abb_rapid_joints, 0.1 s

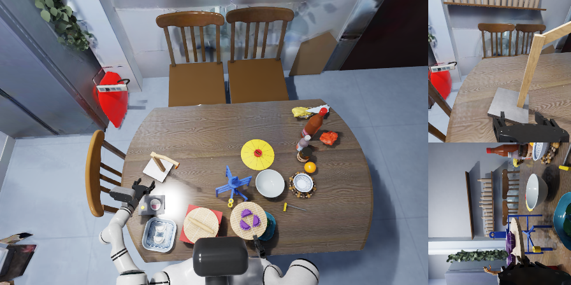R joints -53 108 -136 -59 -1 -83 87, 137 -169 157, 96 28 0, 0 0 -100, 7. L joints 3 -121 60 95 126 63 -130, 417 320 122, 78 -22 -59, -26 -97 3, 64. Camera 71 -10 1302, 42 -1 -91, -5 -100 -2
T_ROB_R: MoveAbsJ [-53.4,108.3,-136.4,-59.0,-1.5,-82.6,87.0], vmax, fine, tool0;
T_ROB_R: g_MoveTo 6.9;
T_ROB_L: MoveAbsJ [2.6,-121.4,60.1,95.1,126.4,63.2,-130.4], vmax, fine, tool0;
T_ROB_L: g_MoveTo 64.2;

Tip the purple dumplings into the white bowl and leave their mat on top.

T_ROB_R: MoveAbsJ [-53.3,107.2,-135.8,-61.8,-0.8,-79.4,88.8], vmax, fine, tool0;
T_ROB_R: g_MoveTo 0.0;
